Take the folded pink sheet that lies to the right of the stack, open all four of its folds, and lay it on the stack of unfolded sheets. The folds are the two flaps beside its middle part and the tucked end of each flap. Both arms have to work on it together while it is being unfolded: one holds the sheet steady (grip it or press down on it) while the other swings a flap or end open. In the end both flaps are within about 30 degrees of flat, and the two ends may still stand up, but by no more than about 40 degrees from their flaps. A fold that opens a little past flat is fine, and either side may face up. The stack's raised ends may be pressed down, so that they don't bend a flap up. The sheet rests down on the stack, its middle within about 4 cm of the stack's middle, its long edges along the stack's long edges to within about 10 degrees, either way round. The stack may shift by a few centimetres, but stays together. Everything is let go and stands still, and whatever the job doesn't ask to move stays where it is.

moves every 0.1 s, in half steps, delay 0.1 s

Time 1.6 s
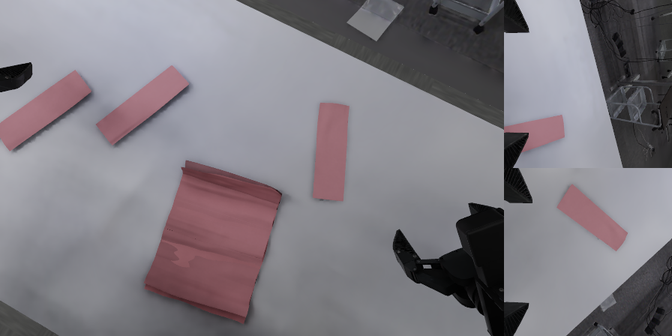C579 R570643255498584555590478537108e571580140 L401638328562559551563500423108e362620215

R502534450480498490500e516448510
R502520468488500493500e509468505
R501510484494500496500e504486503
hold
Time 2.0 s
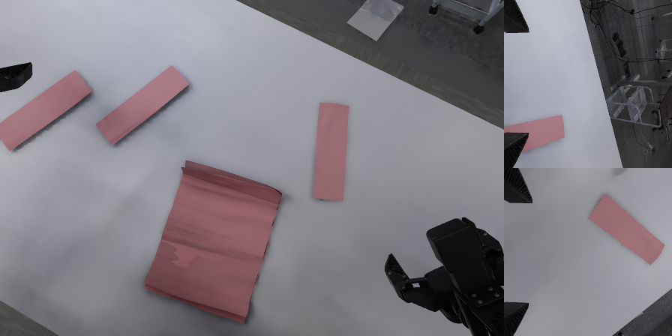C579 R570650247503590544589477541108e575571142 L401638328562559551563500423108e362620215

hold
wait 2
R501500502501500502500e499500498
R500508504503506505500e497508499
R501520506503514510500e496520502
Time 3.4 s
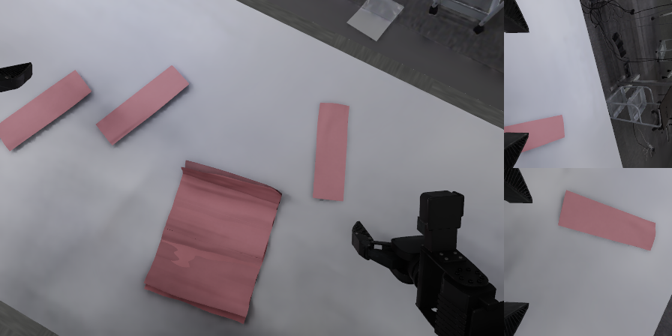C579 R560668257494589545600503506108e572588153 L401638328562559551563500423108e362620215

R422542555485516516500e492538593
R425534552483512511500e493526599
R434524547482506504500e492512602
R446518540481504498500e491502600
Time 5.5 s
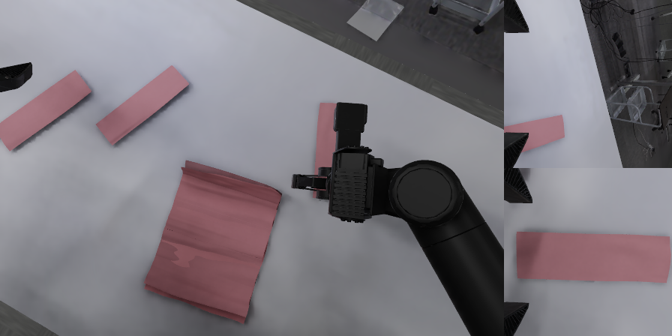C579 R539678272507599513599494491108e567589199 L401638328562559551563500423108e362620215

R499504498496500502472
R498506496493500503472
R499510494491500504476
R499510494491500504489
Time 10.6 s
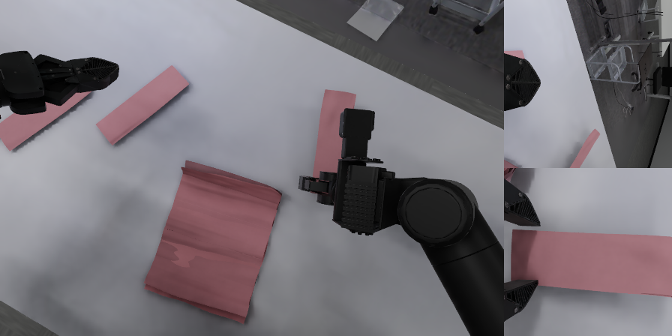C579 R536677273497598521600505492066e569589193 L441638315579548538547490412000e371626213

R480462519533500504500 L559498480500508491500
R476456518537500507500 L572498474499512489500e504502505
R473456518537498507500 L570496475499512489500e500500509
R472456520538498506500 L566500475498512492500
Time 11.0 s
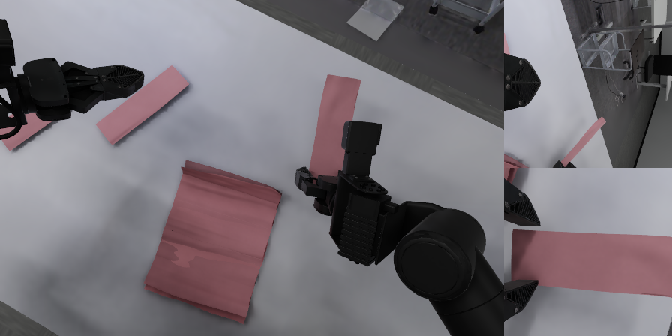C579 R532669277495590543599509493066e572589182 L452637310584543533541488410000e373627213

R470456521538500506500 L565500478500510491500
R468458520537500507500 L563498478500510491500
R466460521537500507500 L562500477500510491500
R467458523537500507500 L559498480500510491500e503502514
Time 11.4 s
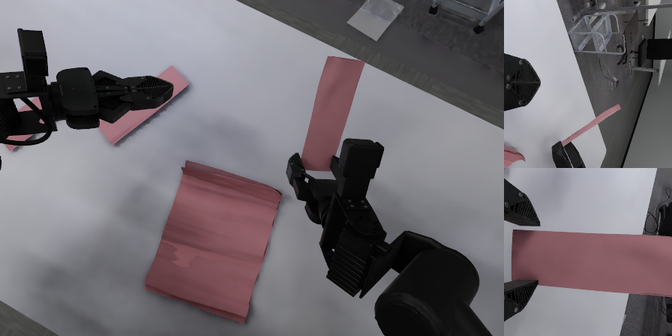C579 R527658285492571570599514497066e573590171 L466637305589537526533485407000e375628215

R464460522537498509500 L559500480499512489500e500500518
R464460522537498507500 L554500483500512491500
R464464522535500508500 L554502483500510491500
R459462526535498508500 L552498484499510489500
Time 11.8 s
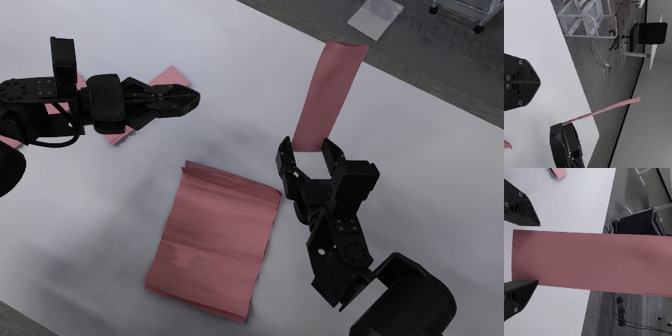C579 R522649290489552585598518502066e572593166 L476637302593532519525483405000e377629218

R459464526537498507500 L552500484497512490500e507502523
R461462530537500507500 L551498486500512491500e503502530
R458464529536500509500 L548500490501510493500
R475482517516508543500 L546500489500510491500
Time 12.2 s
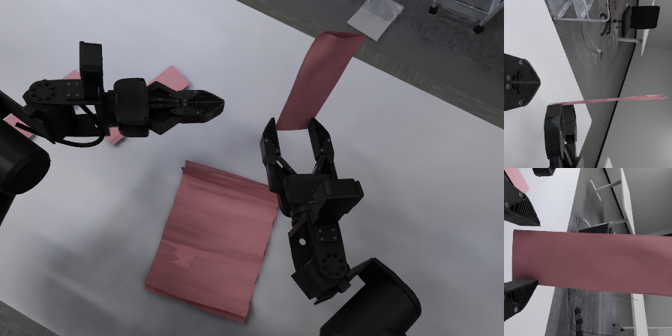C579 R514640297487526596598521507066e567600166 L486637299596525512517482403000e379629221

R490502503495516576500 L545498492499512489500
R501504497486520587500 L543498492499512489500
R496498497488518586500 L542498495499510489500e509500531
R497496499494512552500 L527498496499506494500e497496526
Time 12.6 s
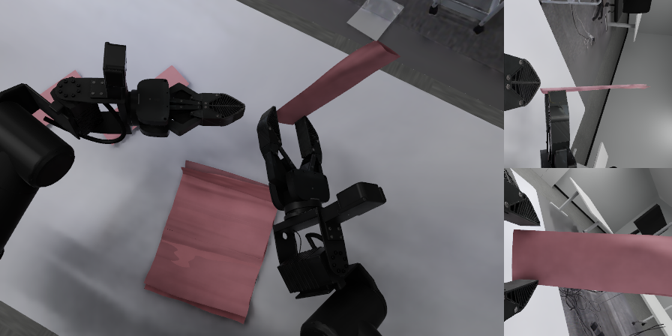C579 R512640298486521597575566496066e562607165 L495637297598518505508480402000e383631225

R499494498495510545500 L520502499499506498500
R497494499495512554500 L521500498500506496500
R499494498494512552500 L523498498499506494500
R497496499496506533500 L517500498
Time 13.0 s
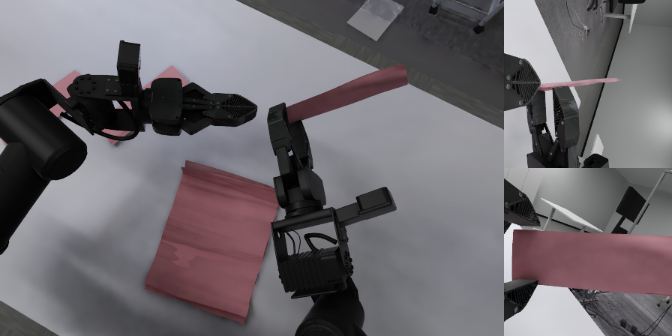C579 R512640298487521597544589486066e559610163 L499637297599515500504480402000e383630229

R500494500500506527500 L513498500501504497500e496496520
R500494500498506528500 L512498501500504496500e494494521
R499496498496506529500 L510500502
R501492502498506528500 L512500501501504497500
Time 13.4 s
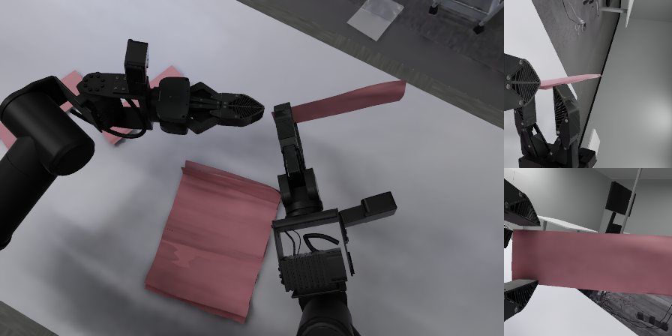C579 R512640298486521597524595482066e558612161 L502637297599513498501479402000e384630232

R500496500498506528500 L512498501
R500496500497506526500 L512500501499504498500
R502496499498506519500 L509500500
R502492499500504509500 L504498500
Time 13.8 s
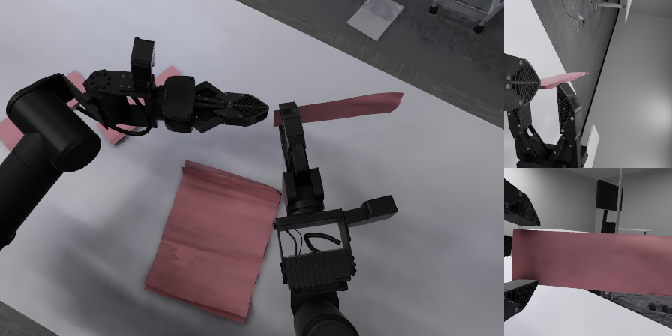C579 R512640298486522597506598479066e556613160 L504637297599512496498479402000e385630234

R500496500 Le495496507
Le492496506
hold
hold
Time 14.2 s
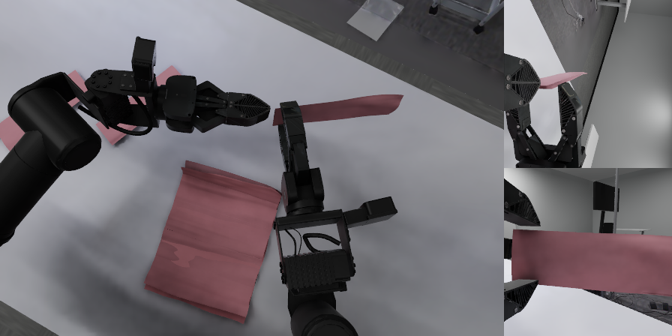C579 R512639298486521597503598479066e556613160 L504637297599511495498479402000e385630235

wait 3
L504498498
L508496498501496502500
L509494496500496504500
L508494494500496504500
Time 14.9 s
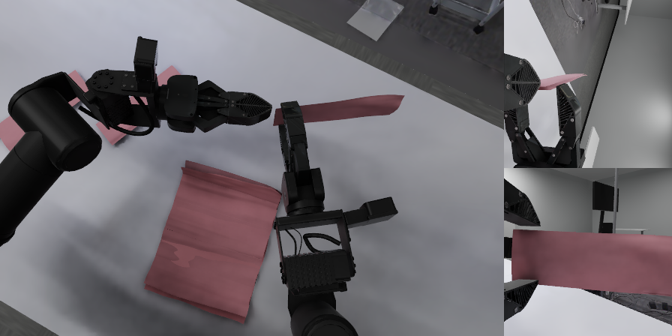C579 R512639298487521597503598479066e556613160 L505636297599512497499480402000e385630235

L507498497
L507500497
L508502498e496496511
L509502500e497496512
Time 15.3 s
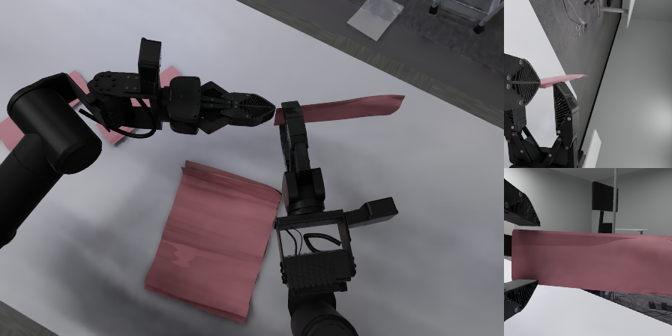C579 R512639298487521597503598479066e556613160 L506635297599514499501480402000e385630235

R495500498 L500500500
R493498499 L500500500
R493498499
R495500498 L499500498
R495500498 L497500499
R495500498 L495500498
R496500500 L495500498
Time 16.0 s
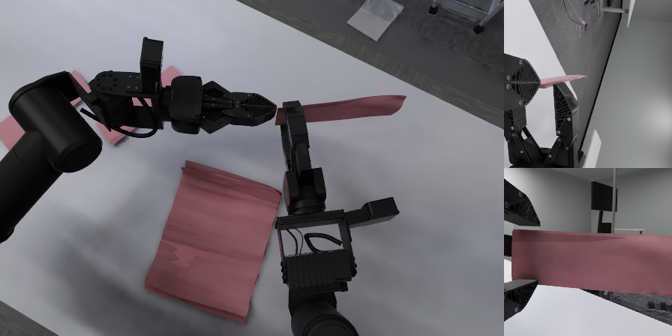C579 R513639298487521597503598479066e556613160 L507635297599514498501480402000e384629236

L494500496
L496498497
hold
L502500499
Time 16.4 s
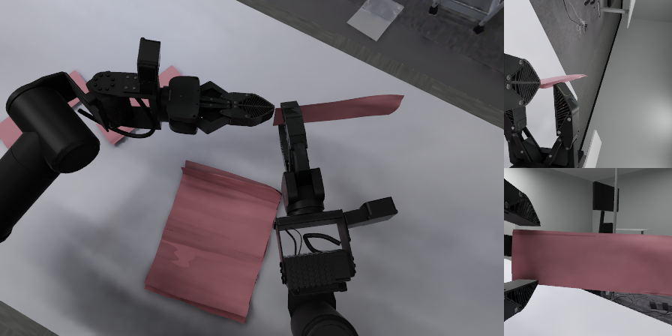C579 R512639298487521597503598479066e556613160 L506636297599514499501480402000e384629236

L504500500
L503500501493500499500
L504500503488500497500
L503502505480500496500
L501504511474498497500
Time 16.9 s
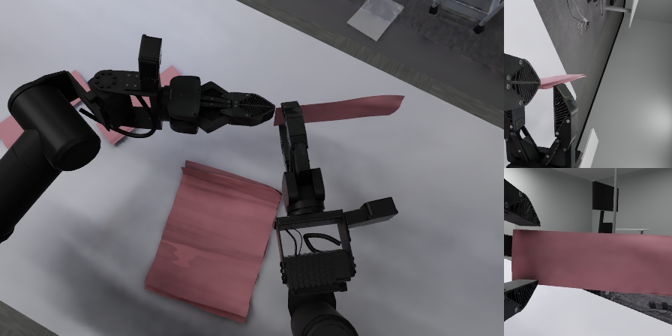C579 R512639298487521597503598479066e556613160 L506636297599513497501474404000e385630236

L498504514470498497500
L498506514467498496500
L495508513466498494500
L494508512466498494500e504498513
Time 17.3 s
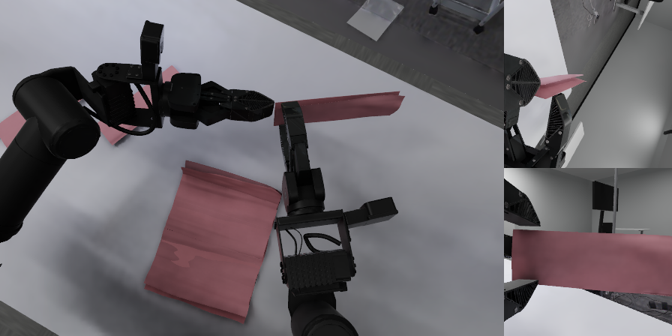C579 R512639298487521597503598479066e556613160 L506637299599509496501453412000e388630237

L493504508479498497500e492494515
L492504506494500501500
R504500500 L494504501
R504500500 L495502498497500499500
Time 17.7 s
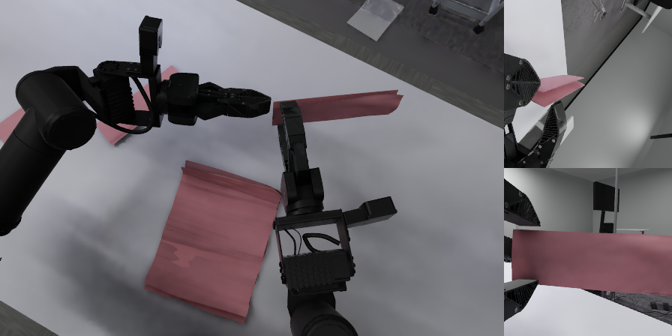C579 R512639298486521597503598479066e556613160 L505638300600507495500442418000e388630239

R504500500 L496500497
L496502497496500500500
hold
L503502501
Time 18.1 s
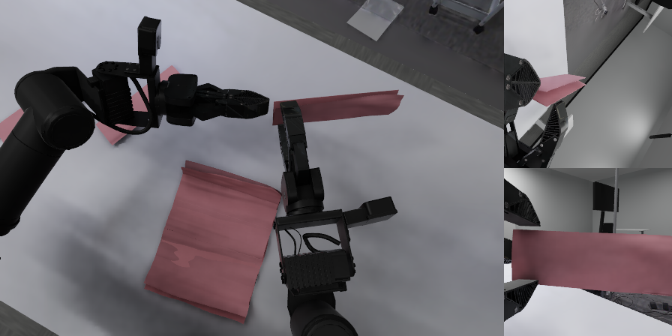C579 R512639298487521597503598479066e556613160 L504638300600507495500441419000e388630239

L507500501
L509500500e491496504
L500500500
L500500500
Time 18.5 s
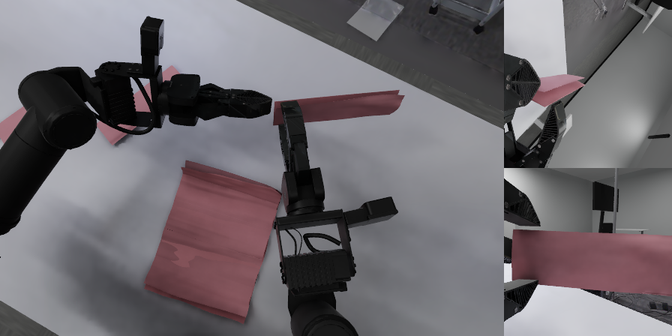C579 R512639298487521597503598479066e556613160 L505638300600506495500441420000e388629239

hold
hold
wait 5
L495488489504502485500
L490476478508506471500
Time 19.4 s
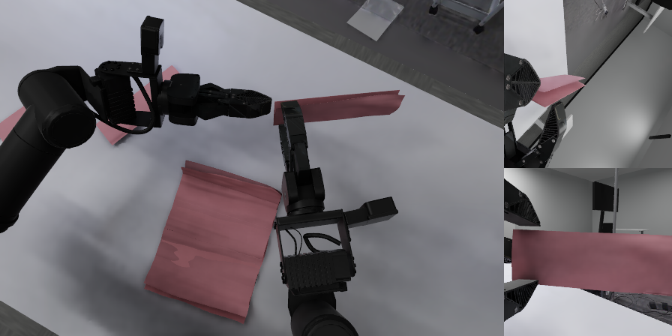C579 R512639298487521597503598479066e556613160 L505635300600502494496442418000e387629239

L489486472508506470500
L496484473508506470500
L505494482505504482500
L513506494
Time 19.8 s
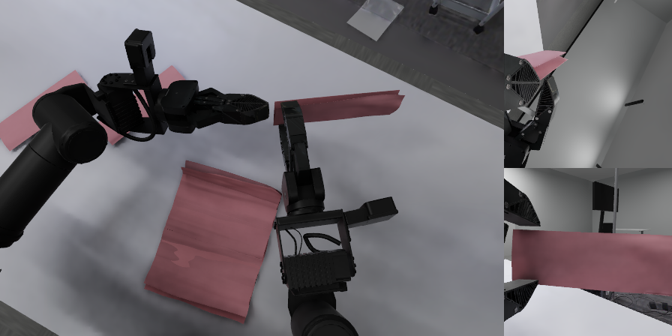C579 R512639298487521597503598479066e556613160 L504631295598483490483449416000e388631235

L509506505e494496516
L504504509e490494520
L502514517
L502520523
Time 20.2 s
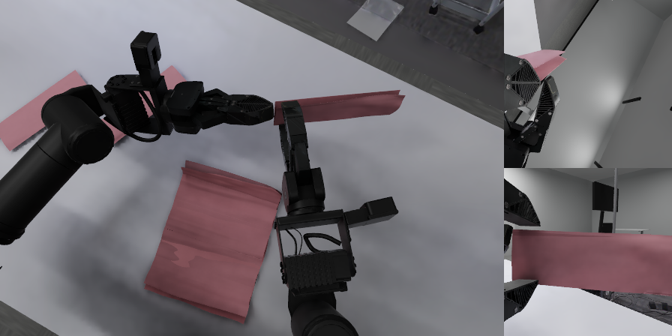C579 R512639298487521597503598479066e556613160 L506632296598482490482449416000e389630237

L502528528
L502534528
L501538520
L500538513
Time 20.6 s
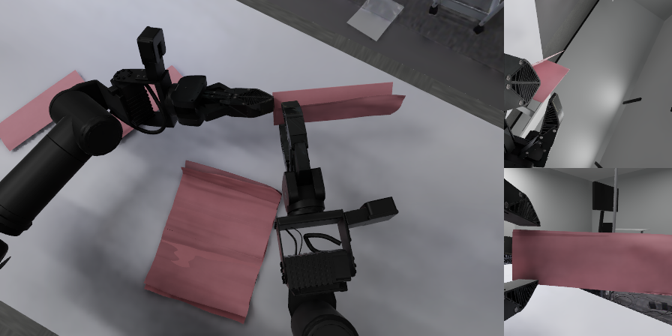C579 R512639298487521597503598479066e556613160 L506638301598482490482449416000e392630241

L498532505e500496513
L496526502e494496512
L484512499
L472498498
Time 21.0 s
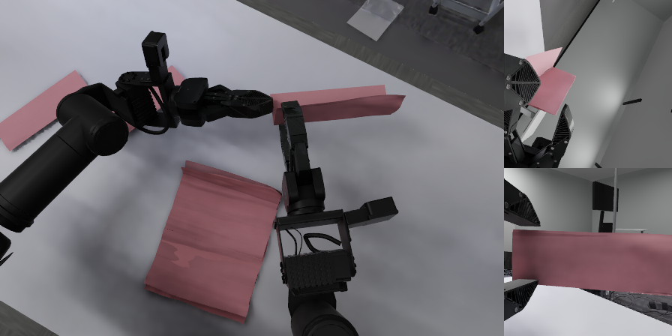C579 R512639298487521597503598479066e556613160 L506642302598482490482449416000e392630242

L478494491512492501500
L490496485522486505500
L497498475527484505500
L498496477528484502500
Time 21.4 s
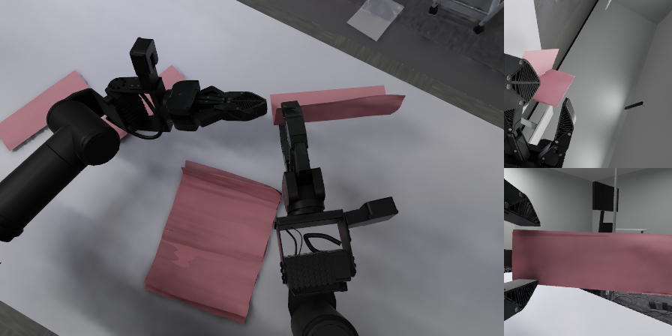C579 R512639298487521597503598479066e556613160 L503640300599485495489458410000e388630238

L498498477526486503500
L500498478524486504500e478498473
L500498482515492504500e480498485
L498504483512494503500
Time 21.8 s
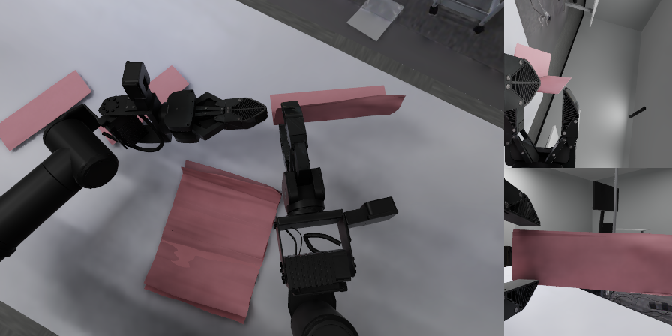C579 R512639298487521597503598479066e556613160 L504639297599487503499475403000e385630232

L498502487514492502500
L499502485514492502500
L500500487512494501500
L505500491498496501500
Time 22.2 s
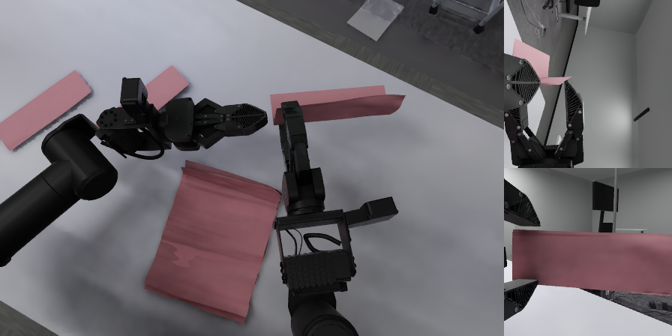C579 R512639298487521597503598479066e556613160 L504638295599487507505485401000e383630229

L507502492487498500500
L505500493488500499500e493498503
L500502496e492496506
L499504498
